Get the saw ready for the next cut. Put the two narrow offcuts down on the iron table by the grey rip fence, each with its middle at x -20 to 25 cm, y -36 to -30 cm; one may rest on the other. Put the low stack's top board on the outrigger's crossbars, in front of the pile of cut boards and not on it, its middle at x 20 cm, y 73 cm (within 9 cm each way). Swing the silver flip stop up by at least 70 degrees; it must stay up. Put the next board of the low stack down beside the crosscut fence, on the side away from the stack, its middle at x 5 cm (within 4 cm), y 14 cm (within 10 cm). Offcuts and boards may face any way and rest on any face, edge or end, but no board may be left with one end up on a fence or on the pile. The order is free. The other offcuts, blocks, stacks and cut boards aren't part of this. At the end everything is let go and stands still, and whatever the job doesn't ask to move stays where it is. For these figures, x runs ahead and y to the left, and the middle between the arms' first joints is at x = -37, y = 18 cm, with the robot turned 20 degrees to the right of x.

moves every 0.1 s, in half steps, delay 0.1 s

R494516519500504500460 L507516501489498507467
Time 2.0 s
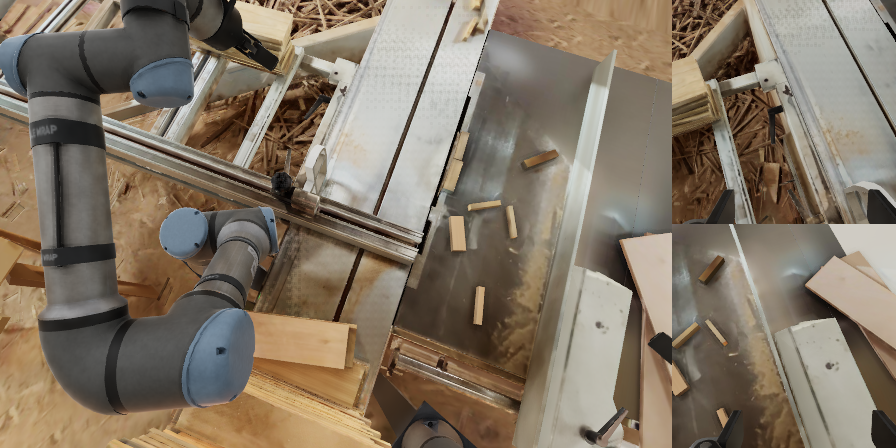C574 R631646236532587537575501434088 L465650382531589535574500433088

R489534538500508500460 L516532503480496514467
R479568577499516502460 L533564504457492529467
R472596610499524502490 L549590507438488542490
R464620635497530503472 L562612508424486553481
R459634651497534503488 L569624508414484561495
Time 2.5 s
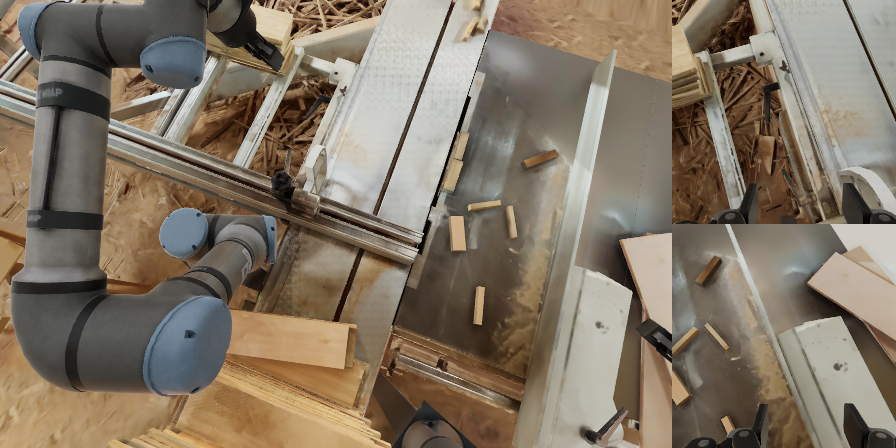C574 R629655246534587534570501428048 L469658382519597517577496437055

R455640658497536503500 L573630507410484566500
R454644663497536503500 L573632507409484567500
R454646663497536503500 L574632508409484567500
R453646664499536502500 L574632508409484567500
R453646664499536502500 L574632502408484566500
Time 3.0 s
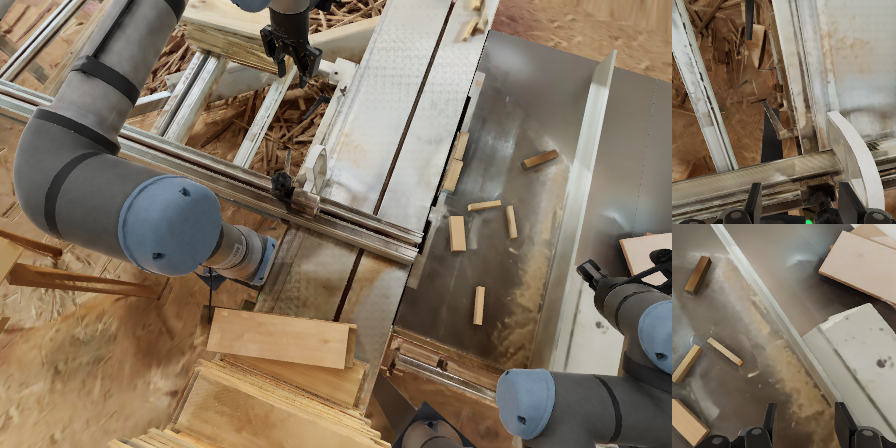C574 R622676271538589526555501416044 L480678384487594469584495446055

R453648664499536502500 L574630497406484565500
R453648664499536504500 L570628476403484562500
R454646666499536504500 L566626456403484559500
R454646666499536504500 L560620435404484555500
R454646666497536503500 L554616417405482551500
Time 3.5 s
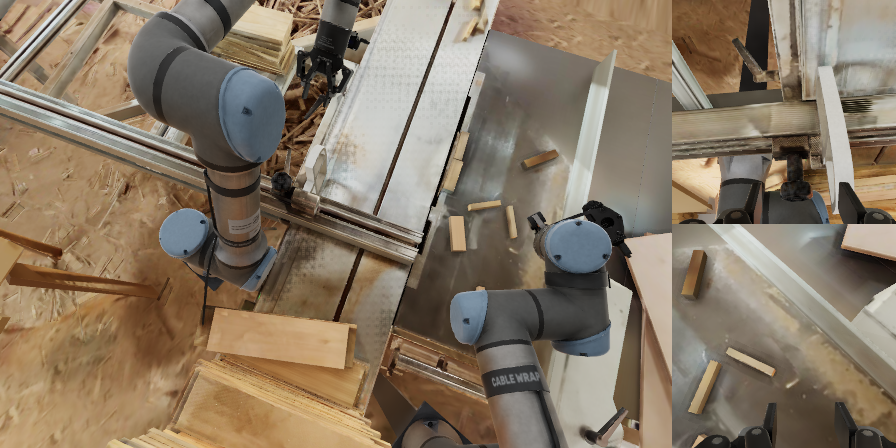C574 R616698295541589518538501408044 L490698381465559427590498456055

R454646666499536502500 L543594424421486541500
R454648666499536502500 L534574435436488532500
R455644661499536502500 L522548456458492522500
R456640657497534503500 L515528473474496512500
R464616629500528503500 L507514485486498507500
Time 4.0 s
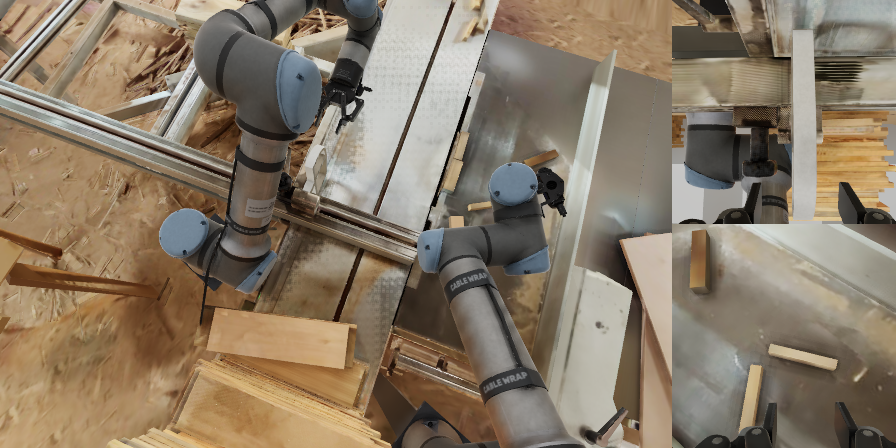C574 R609719320542590509520500402044 L496710371463524410593500462055

R470594603499522502500 L505508494492498504500
R480564567499514502500 L503504497
R486540541499510502500
R492522522
R495510512
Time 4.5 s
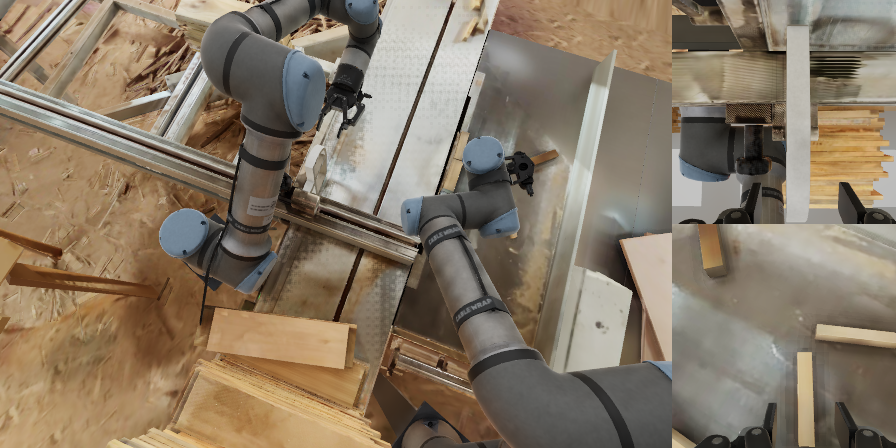C574 R605731332542591504511500401044 L496711370464521409593500463055

R498506506
R497502503
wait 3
R505524494 L493504481
R510546488 L485508461
R516566484500502500500 L477514441
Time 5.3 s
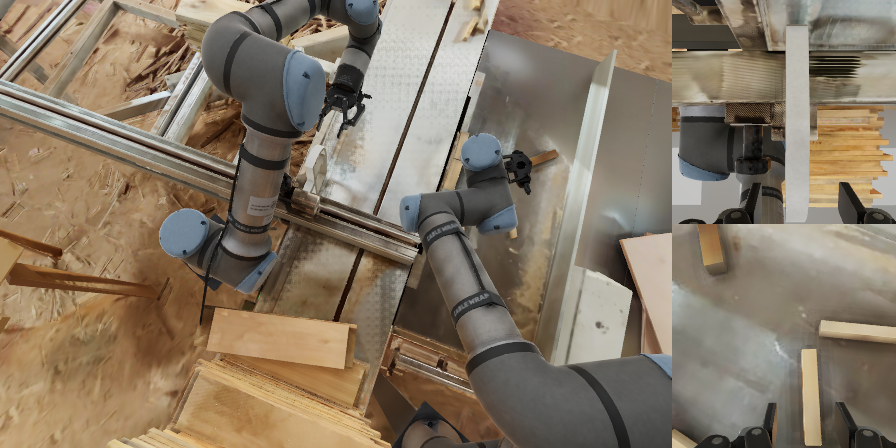C574 R605732333542591504510500401044 L496711369464520409593500463055

R523580483 L471514426
R524576487 L473514427
R526570491 L475512434
R521554494 L482510450
R518540497 L487506463
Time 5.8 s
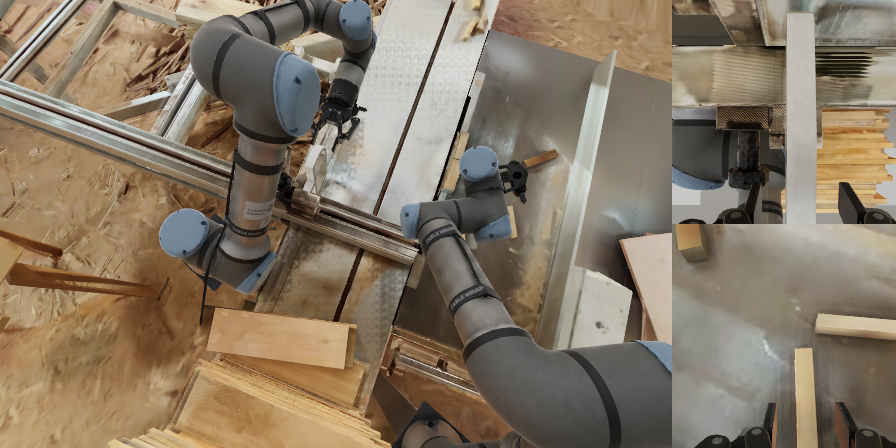C574 R608743331542591504509500400044 L492713360464520409593500463055

R513526498 L491504477
R507516498 L496502486
R504508498500500500460 L498500493503502500460
R503504497500500500460 L500500497503502500460
R503502497500500500460 L500498497503502500460
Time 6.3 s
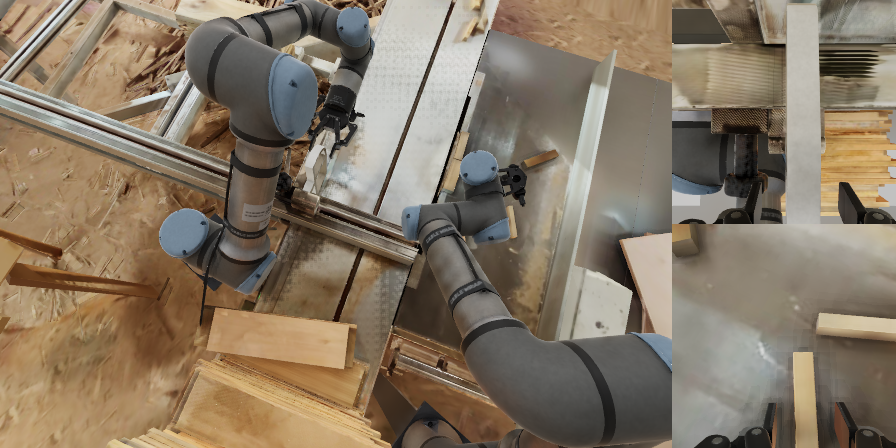C574 R609746331542591504509500400044 L491714357464520409593500463055

hold
R501500498500500500472 L500498497500500500460
R501500498500500500485 L500498497500500500473
R501500498500500500485 L498498499500500500478
R501500498500500500485 L498498499500500500478
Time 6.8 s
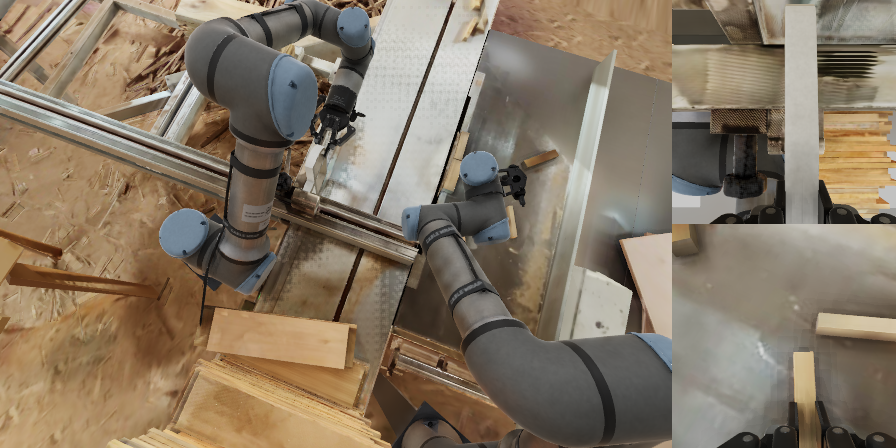C574 R609746331542591504509500400015 L491714357464521409593500463022

R508476496 L497488495511500496478
R512450495 L495478490521500491490
R539438485500494500490 L493466486534500487490
R563432478500488500490 L491456482543502484490
R596450464500478500490 L488448477554502480490
R622468451500470500490 L486442473559502477490
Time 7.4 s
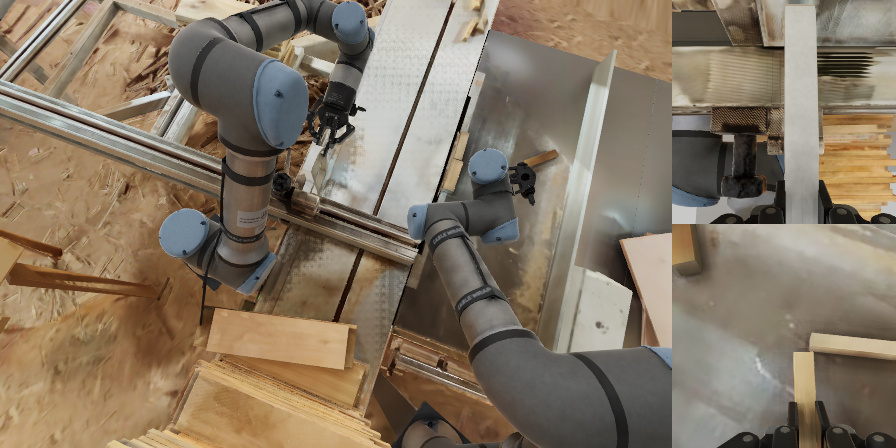C574 R615739329542591505512499401015 L491710356465536413593500463022

R642482444501464498490 L483438465567502473490
R653492440503460500490 L481436458571500471490
R657496439501458498490 L477438449577500468490
R657500439501458498490 L475440442580500468490
R630512448500466500490 L472446437582500468490
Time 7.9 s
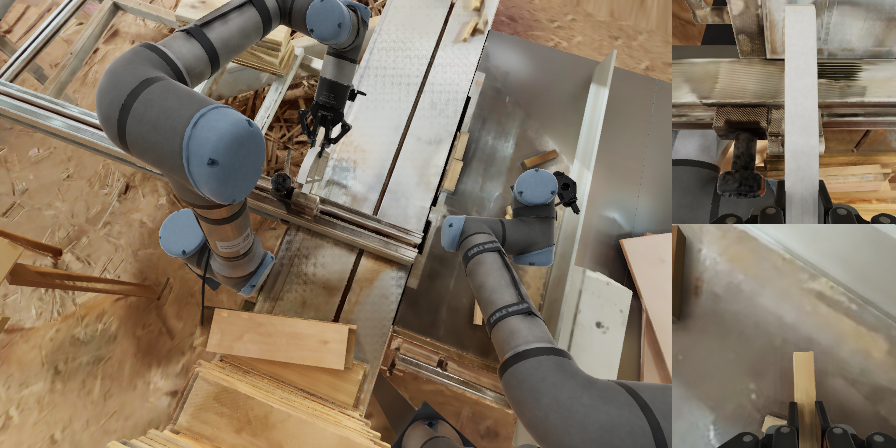C574 R636738320540591513532500405015 L488700350473569433593499463022

R605526460500474500490 L470450433582500468490
R570538473500484500490 L469458429582500468490
R544550482500490500490 L468466426582500468490
R525544489 L468474426578500469490
R514538493 L469482429576500470490
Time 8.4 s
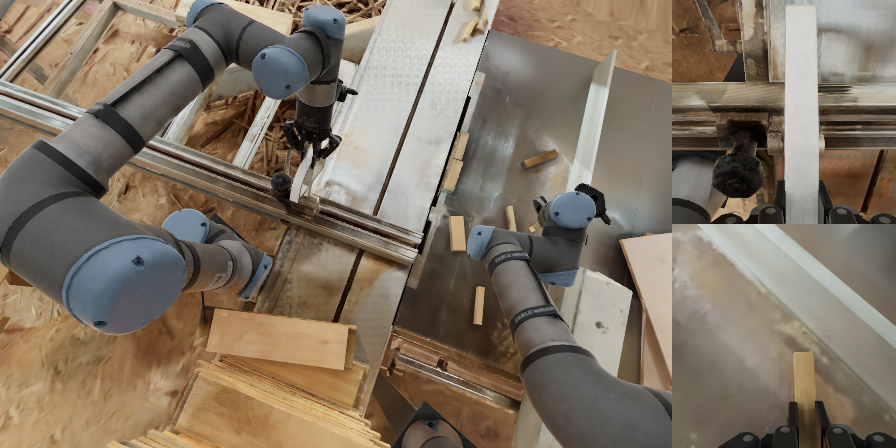C574 R649742316538591517542500409015 L484693339488594469593500463022

R508526496 L470488433570500473490
R505516497 L472494437564500473490
R503510497 L476500445558500478490
R501506498 L477502449551500480490
L483504465537500484490
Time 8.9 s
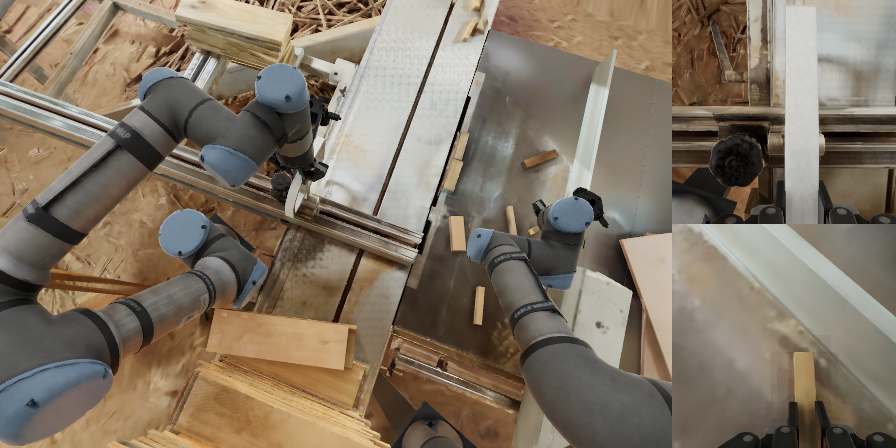C574 R650745315538591518542500409015 L480692330501600503593500462022

L488504477525500489490
L493502486514500493490
L495502493507500498490
L497502497
hold
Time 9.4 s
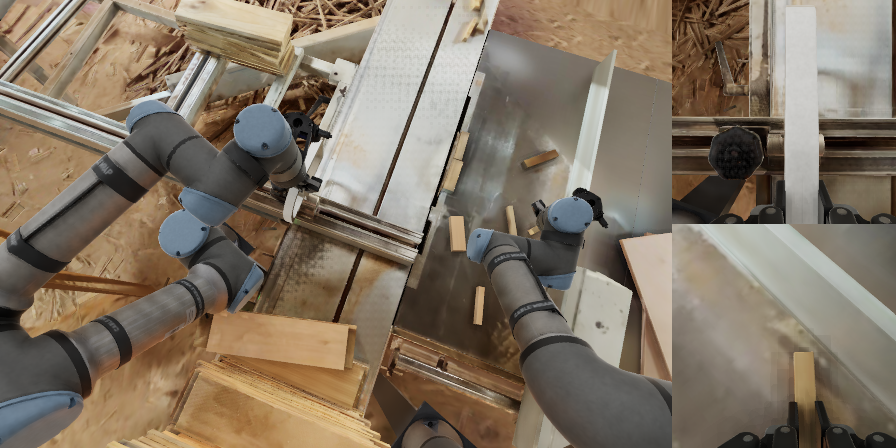C574 R650745315538591518542500409015 L479692327505599512593500462022

hold
hold
R500498500500500500522 L497500500500500500533
R500498500500500500522 L497500500500500500533
R500498500500500500522 L497500500500500500533
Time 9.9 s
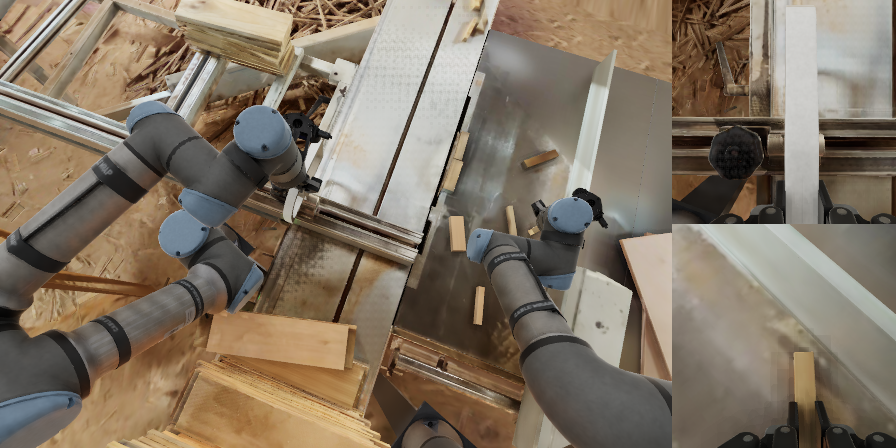C574 R650745315538591518542500409015 L479692327505599513593500462022

R500498500500500500522 L497500500500500500533
R493478499500500500512 L497482497500500500525
R484458497 L497466495500500500511
R465422492 L497432495
R447394489499498502500 L495404496
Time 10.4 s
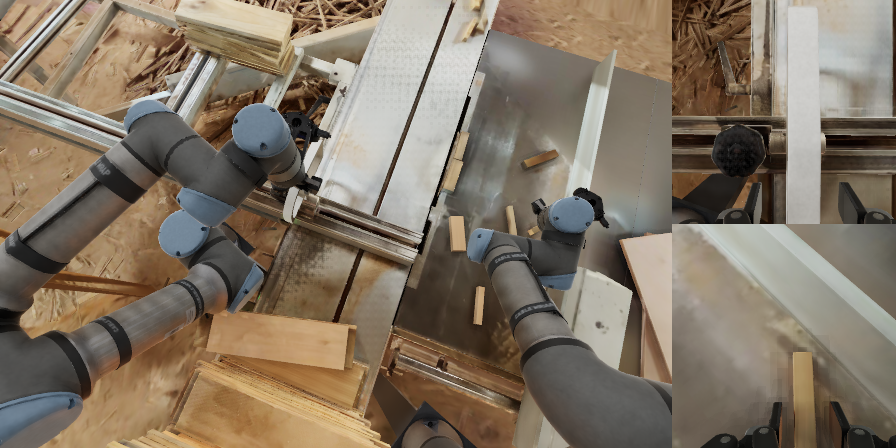C574 R649743315538591518542500409036 L478690327505599512593500462055

R408392469496488505540 L493404539495508503500
R374398451492480509540 L491412582489516507500
R340414432488472514540 L490432633483524511500
R319428420486466517540 L489448671478530513500
R305436411484464518536 L481462693476536513500
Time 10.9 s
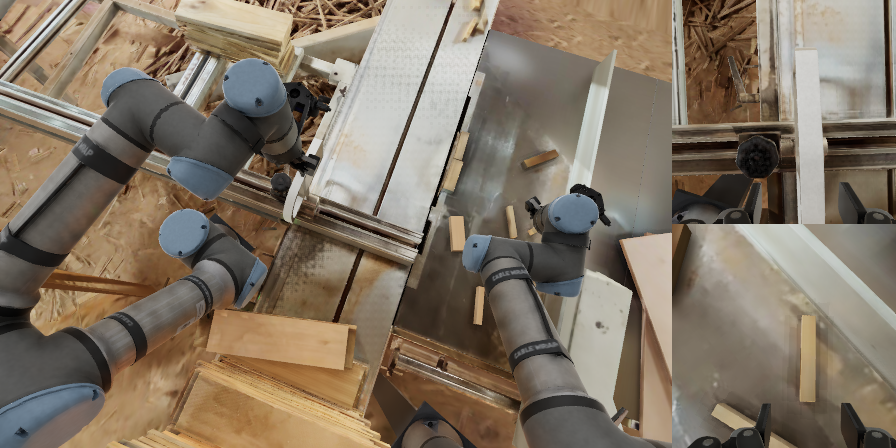C574 R632728309533593517550498413068 L478677337502600507590501456055

R298440408483462520520 L472472704477538512500
R295442405483460520511 L456482707480542512500
R293444404483460520511 L442490705482544509500
R292446402483460520500 L423500699488548505500
R292446402483460520500 L406508695493550502500
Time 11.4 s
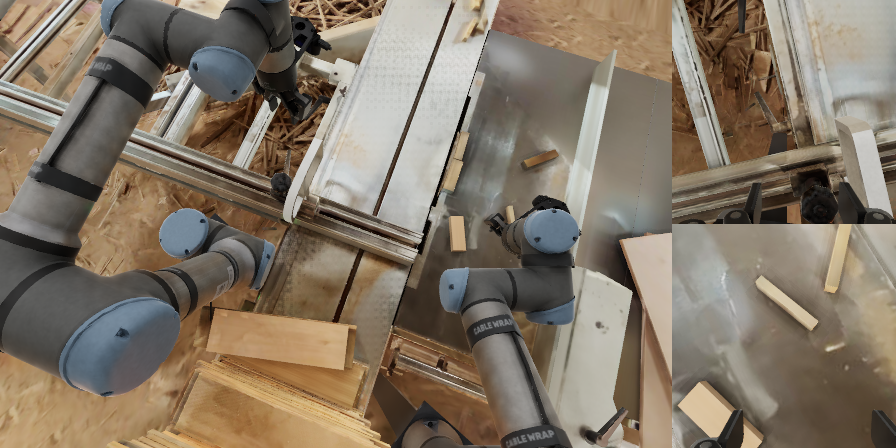C574 R601719295520597514567497426087 L472673368497600496578500438055

R291454407482462521500 L389516689497552500500
R291460412480462520500 L378522685501554498500
R289472421480466520500 L370526681503556497500
R285482428479468519500 L366528680504556495500
R282498439477472517500 L364528679505556494500
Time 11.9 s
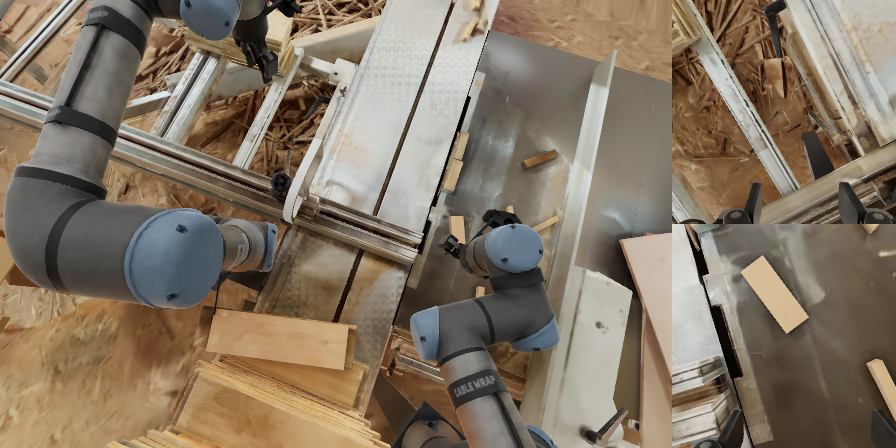C574 R569713282507599507580499440087 L455676396496600496558499418055

R279510449476476516500 L364528679505556494500
R275522459473478516500 L368528674505556494500
R273528468473482516500 L371526668504554495500
R271536471471482515500 L392522640504544495500
R271538474471484515500 L413518612503536497500
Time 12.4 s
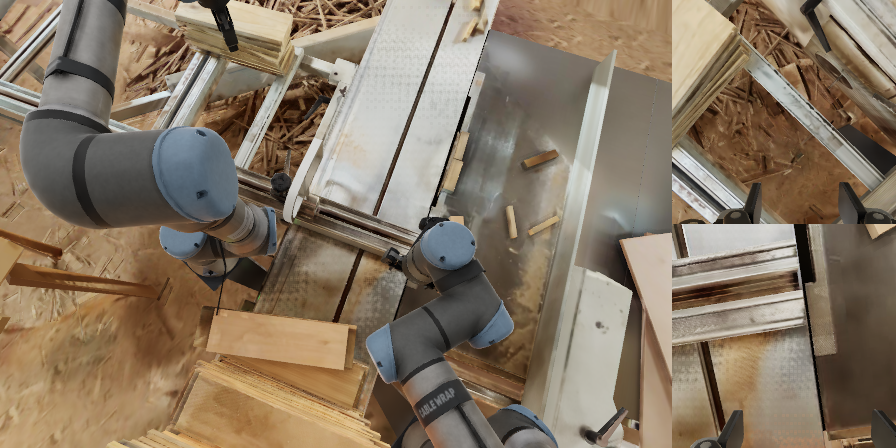C574 R536715276498600494587499451087 L435680422499600499532500405055

R271540474471484515500 L442512574503524497500
R269542475471484515500 L467508545501514498500
R275542475473484514500 L484504525501508498500
R278540477474484515500 L493502515
R317534481480486512500 L496502507
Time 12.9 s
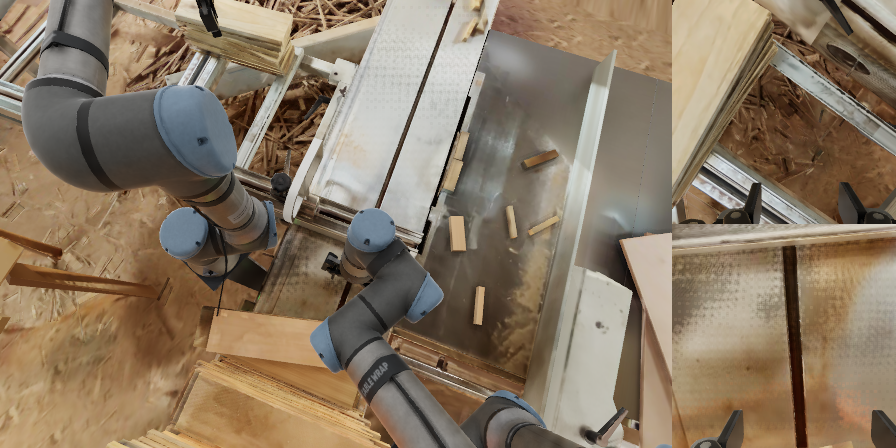C574 R502722272491597479591499458087 L428681430500600500523500403055

R351526484482490509500 L499500504
R401518490489494507500
R440510494492496504500
R467506496
R483502499
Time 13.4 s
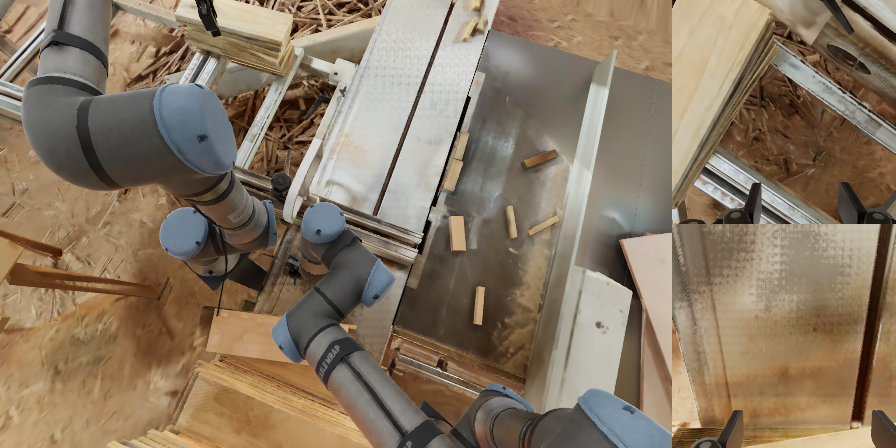C574 R484725270489595472593500462087 L428681431500600500522500402055

R490500499
R494500500
R496500499
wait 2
R493518489
R487538478
R483560465
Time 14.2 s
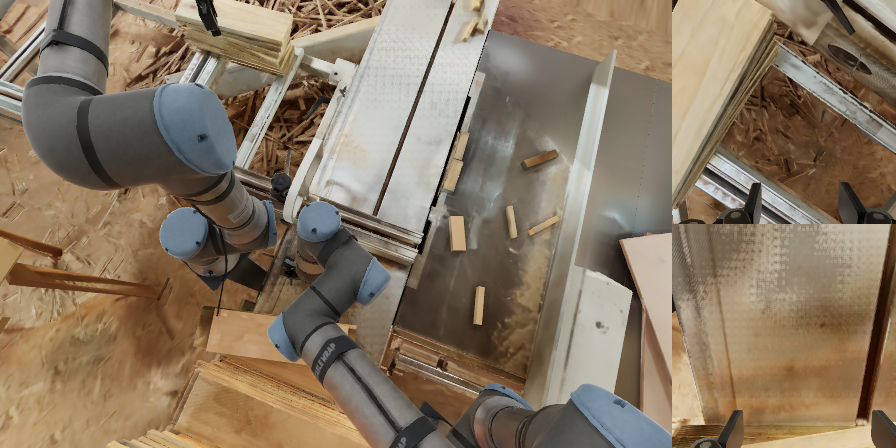C574 R483726270489595471593500463087 L428681431500600500522500402055

R478576452
R475566442
R473550436
R472530431
R470516427
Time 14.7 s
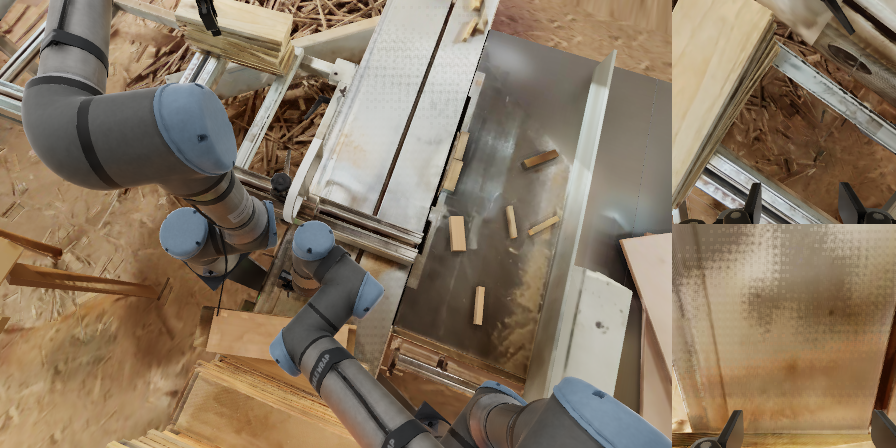C574 R480735262489595471593499463087 L428681431500600500522500402055

R470506427
R468502426
R471500429
R472500431
R477498444
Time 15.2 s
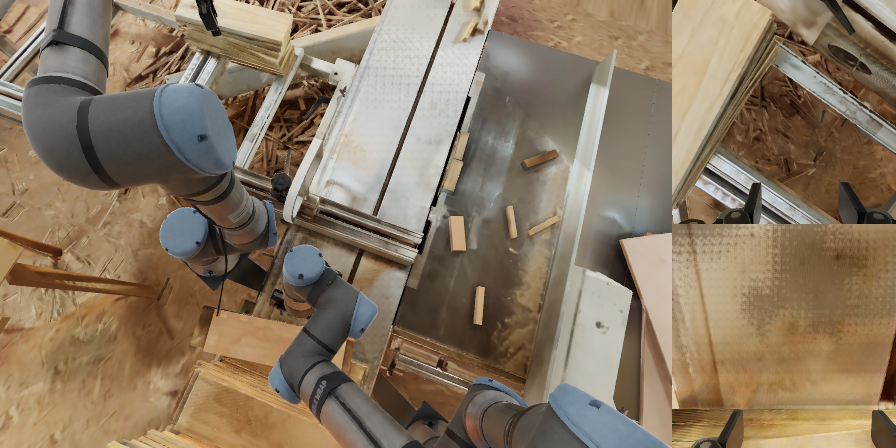C574 R475736251489595471593499463087 L428681431500600500522500402055

R482498456
R488498471
R493498484
R498478499
R501456511
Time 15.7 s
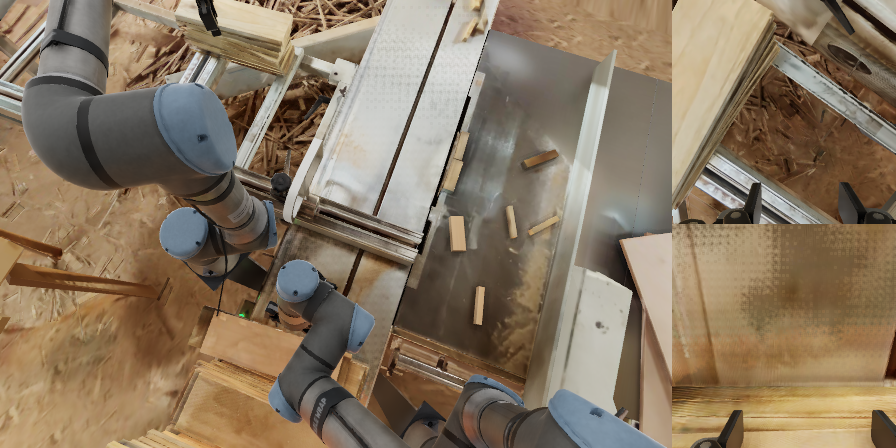C574 R473736246489595471593500463087 L428681431500600500522500402055

R486416520494492498500
R468380525488484495500
R429374516482472490500
R395378506476460485500
R354410489473450480500
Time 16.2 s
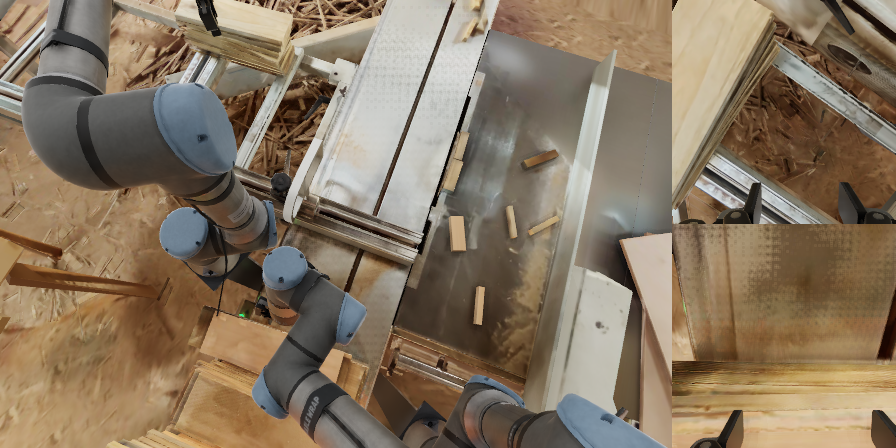C574 R468722248494594465595495470087 L428681431500600500522500402055

R323442476472442474500
R308466466471440473500
R301484463472438471500
R333492466477448475500
R364498472483458480500
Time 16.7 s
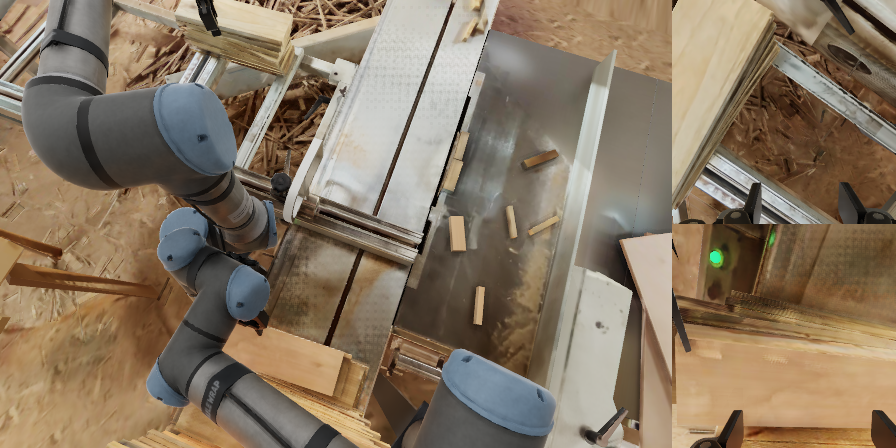C574 R441714244519587454598480501087 L428681431500600500522500402055

R412500480488472487500
R447502489494482492500
R473502495495490496500
R487502500
R494502500
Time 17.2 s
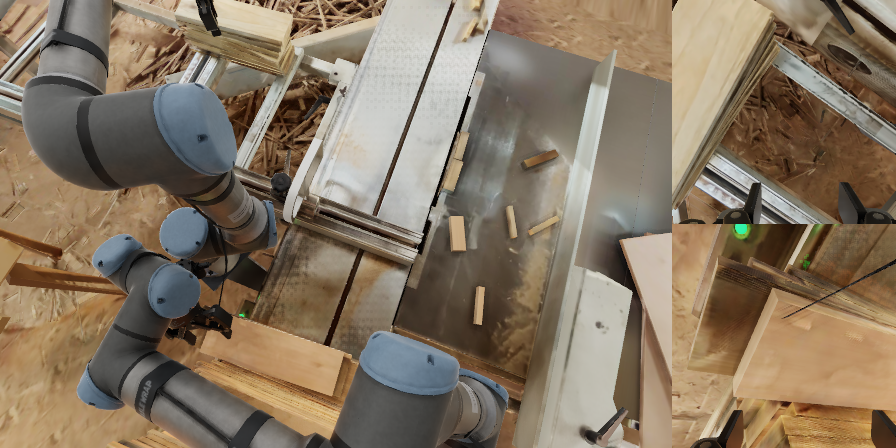C574 R430714242529583452596475514087 L428681431500600500522500402055

hold
hold
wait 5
R493520489493494499500
R487542478486488498500
R485560469483486499500
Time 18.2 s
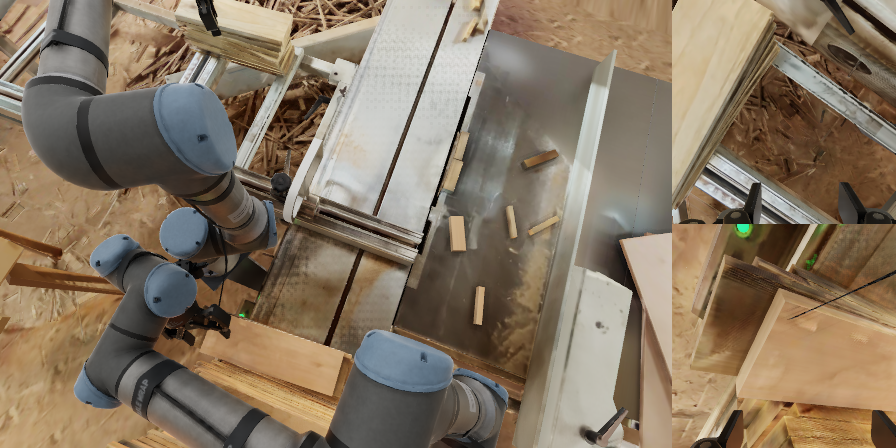C574 R429716241530582451595475516087 L428681431500600500522500402055

R483572465482486500500
R487566468484490500500
R489556475490494499500
R506540484493498499500
R519524490
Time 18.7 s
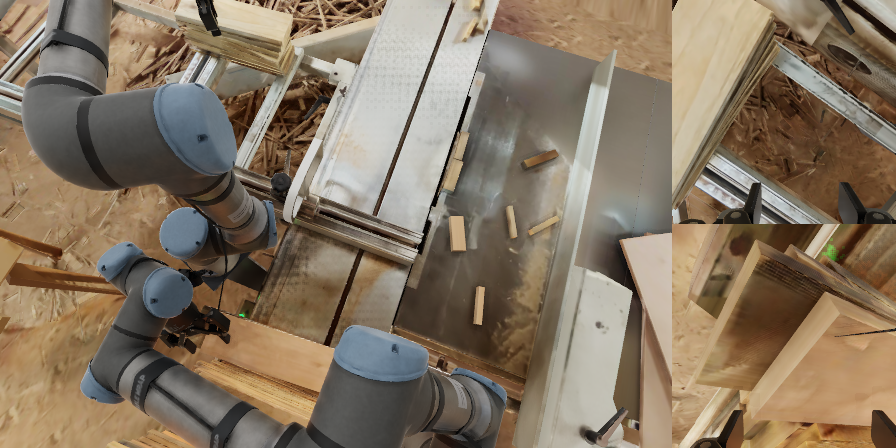C574 R427725237533578447594476524087 L428681431500600500522500402055

R537514500
R549508507502504501500
R562500510504506501500
R571498513504508501500
R581498506506510500500
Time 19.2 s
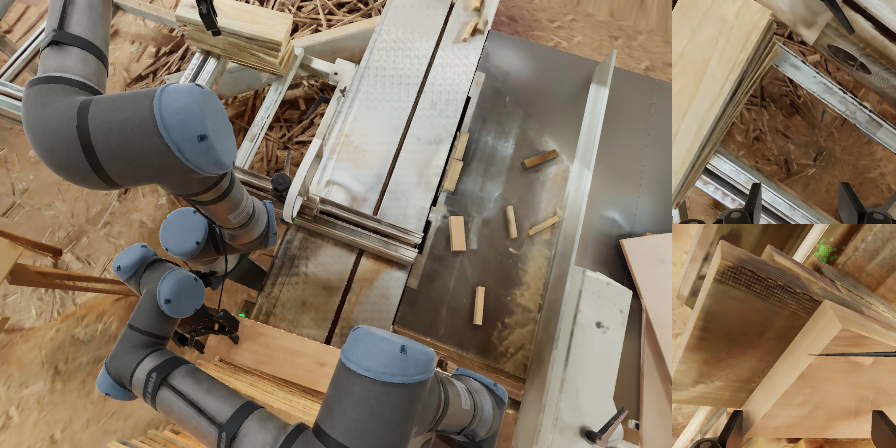C574 R434727237532578446594476522088 L428681431500600500522500402055

R590498502506512500500
R595498496506512500500
R599498495506514500500
R599498492504514501500
R596498492504514501500
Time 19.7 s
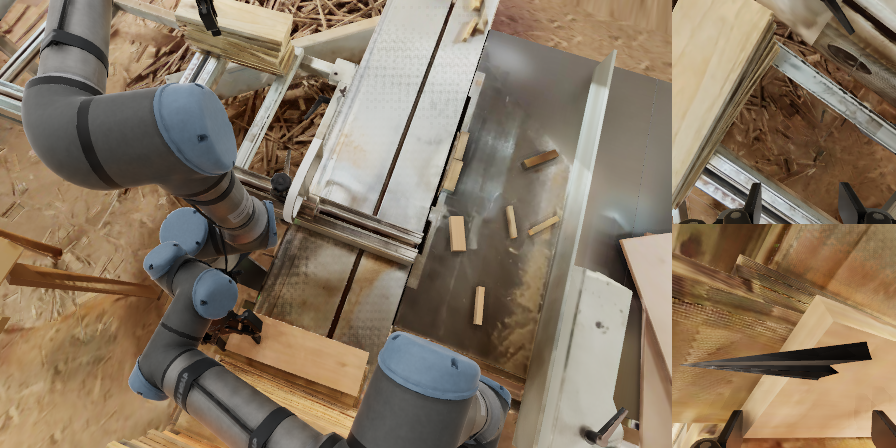C574 R447727237529579446596475516088 L428681431500600500522500402055

R582498493504510501500
R565498495503508500500
R544500495503506500500
R527500499
R514500499
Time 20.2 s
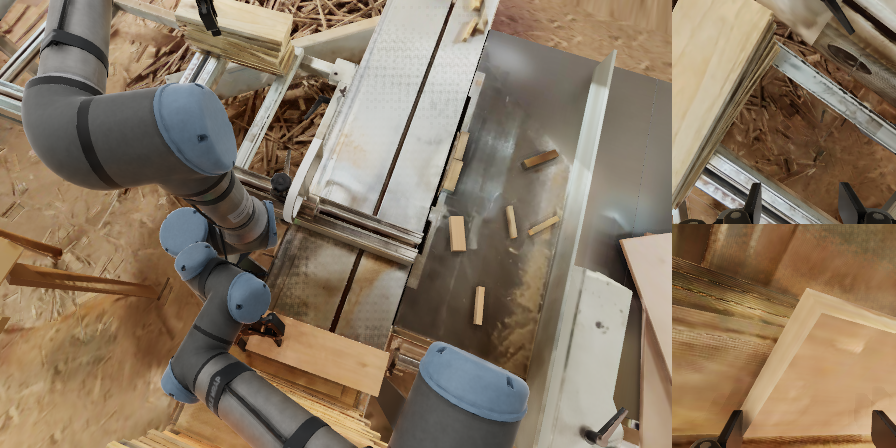C574 R457727236527580446596475511088 L428681431500600500522500402055

R508498499
R504498501
hold
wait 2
R499480502509508502500
R496462505515518504500
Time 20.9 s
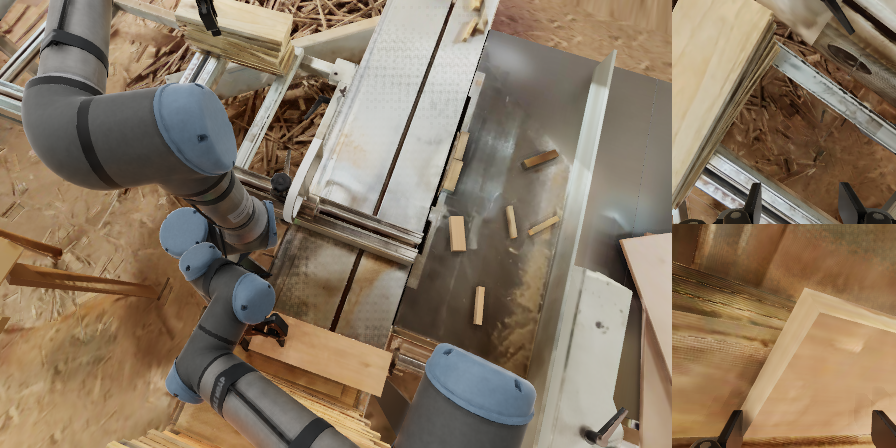C574 R458727236526580446596475510088 L428681431500600500522500402055

R523442509528528508460 L519498477497502500500
R552428516536538510460 L536496454496506502500
R605432521541540511460 L572490409492510501500
R650438527542540512490 L601484371490516499500
R684448530542538512473 L624482341487520500500
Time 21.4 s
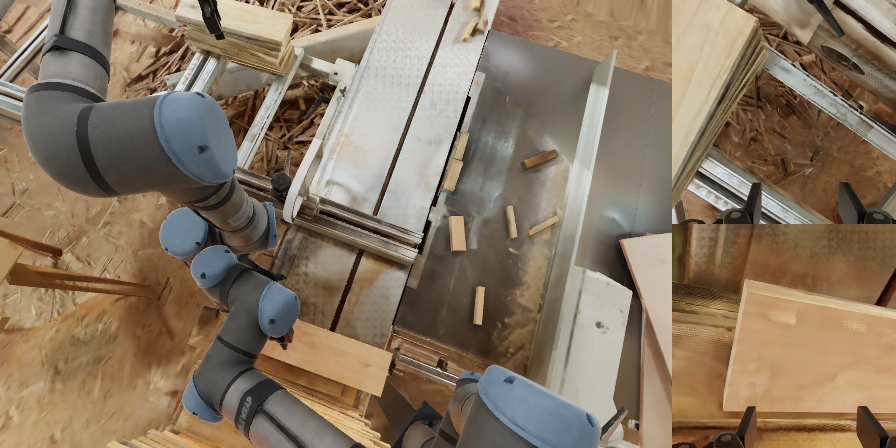C574 R466718239515589457597479490056 L434681424500600498519498402055

R704454531541536511488 L637480323487522500500
R713462536541532511500 L644478315486524498500
R716468542539528510500 L646478309486524498500
R716476552538520508500 L647478308484524500500
R715482562537514505500 L647478308484524500500
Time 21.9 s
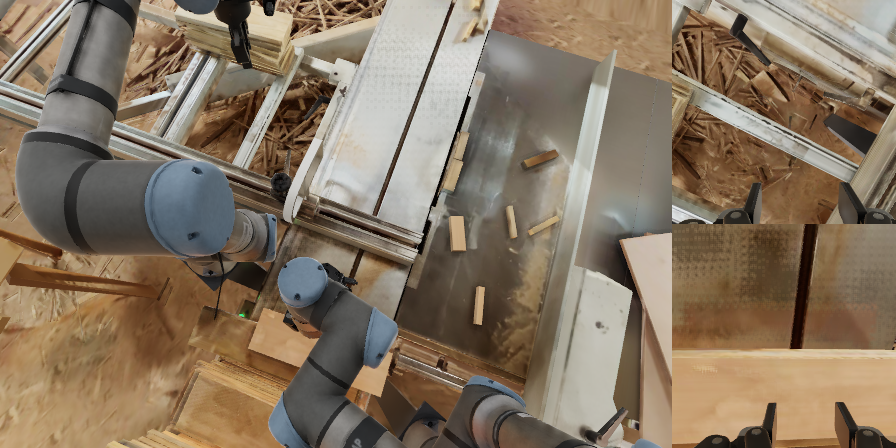C574 R497711245503597475595489470044 L455677397500600491508491401055

R713490573534506503500 L647478308484524500500
R713496583534500500500 L646478306484524500500
R711500592533494499500 L643484304484524500500
R710502596532492496500 L637490301483524501500
R707504599532490496500 L626502298480524502500
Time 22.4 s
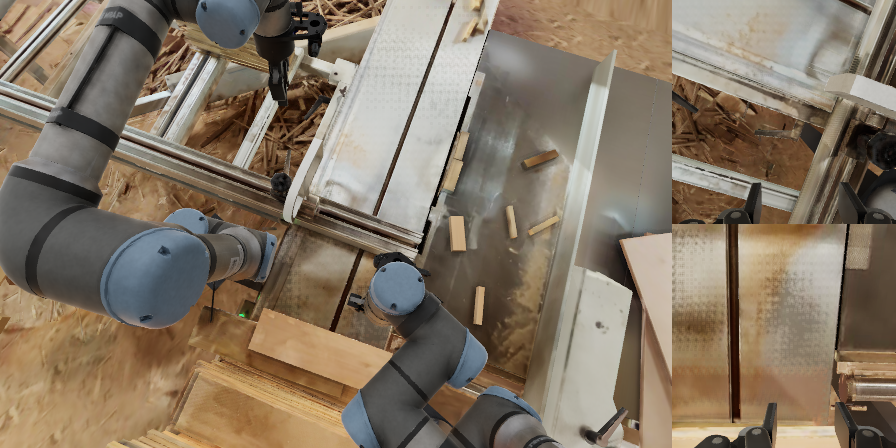C574 R529710257502600493595496468044 L477674369499599484495484401055

R708504600531488495500 L619512294479524503500
R707506602531488495500 L606526291475524505500
R707506602531488495500 L597538286472526505500
R707508602531488495500 L587552283471526507500
R708510600531488495500 L578564281468526507500
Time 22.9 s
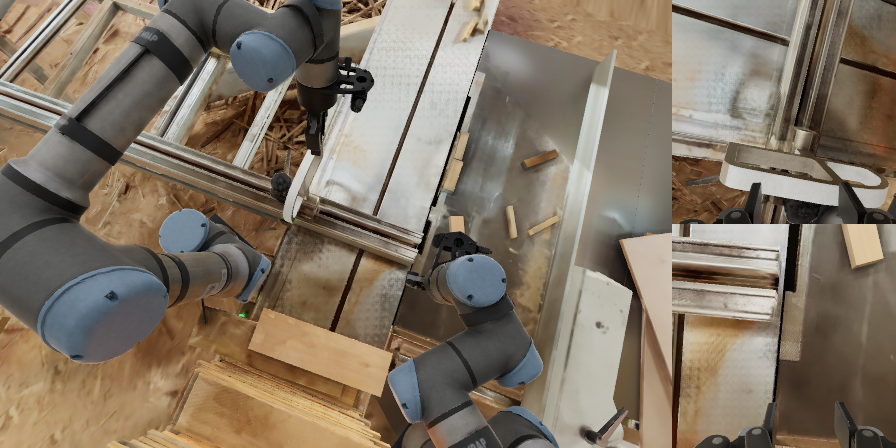C574 R560710273504599510596499473044 L495677338494596472483472406055

R707518602531486495500 L572570278467526508500
R706526601528484495500 L568576277465526510500
R702540602528482495500 L558580279467524511500
R697552604528480495500 L547584280466524513500
R693566603527480496500 L526590284466520516500
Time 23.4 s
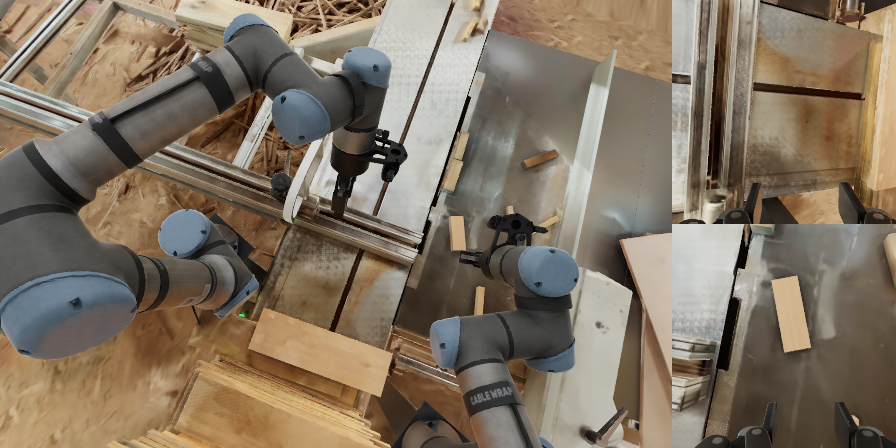C574 R590714289505597525598500481044 L505688305485589457473455415055

R690578603527478496500 L506596288465518517500
R684584601524478497500 L480604292465514520500
R680588597524478497500 L457610296463510521500
R647574580519480496500 L442612302465508523500
R619562564515484497500 L432614308467506524500
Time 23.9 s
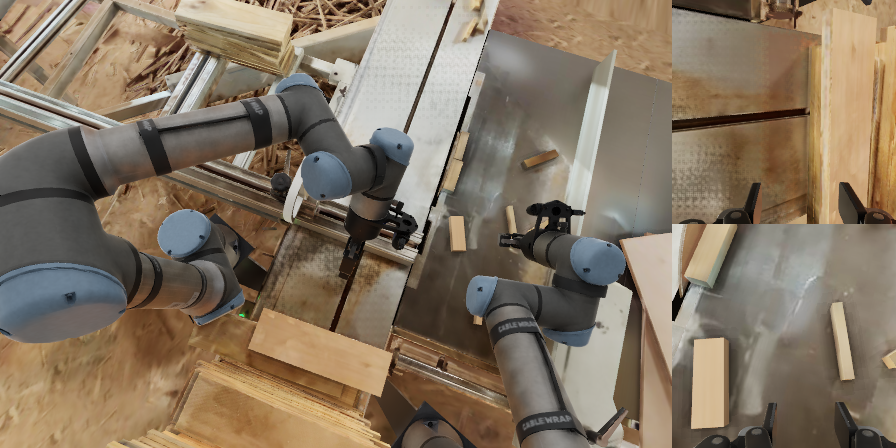C574 R618726304503593538600501492044 L504704273474578443471437427055

R579542540510490498500 L438596341472504521500
R547526524506494500500 L448578372477504517500
R525514514 L465552415485502511500
R512506508 L477532449491502508500
R505504504 L486518473495502503500
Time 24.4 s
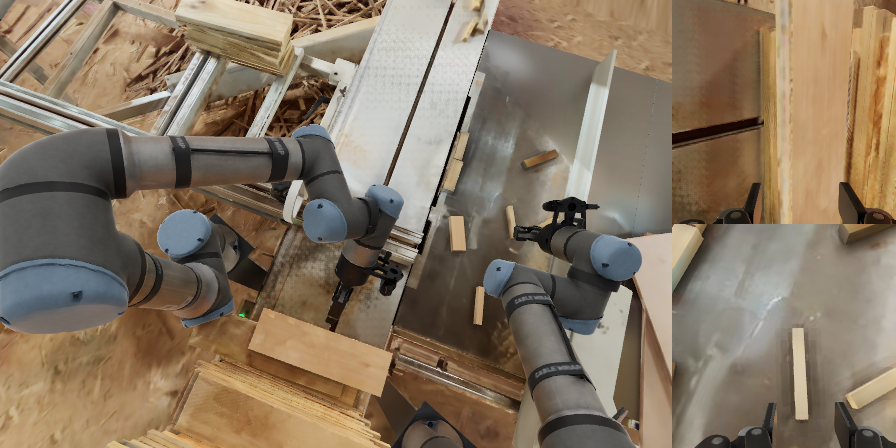C574 R627731309502591542600500496044 L497716253466568435476427436055

R502502504 L493508486
L496504492
L498502496
hold
hold
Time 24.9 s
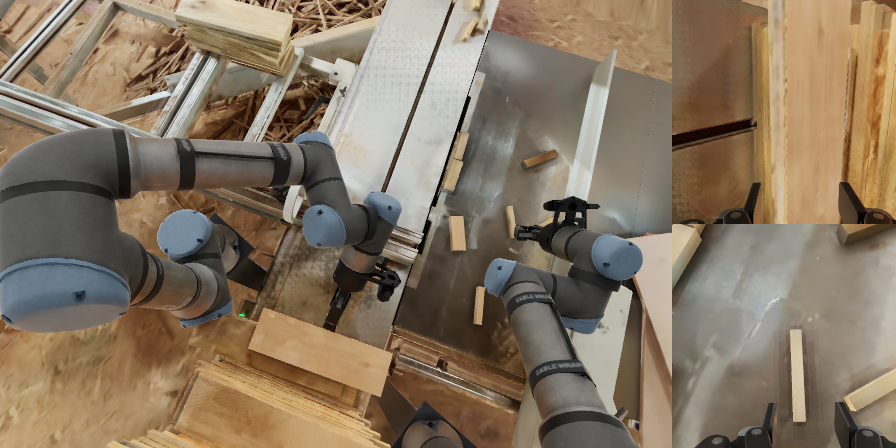C574 R628731309501591542600500496044 L496717252465567434476426437055

hold
R500520516 L496516489490500505500
R500540528 L493532481482500509500
R501562543500502500500 L487554468468500513500
R499578554 L484570460460500516500
R498576548 L482564453461498515500
R499570541 L481554448468498513500
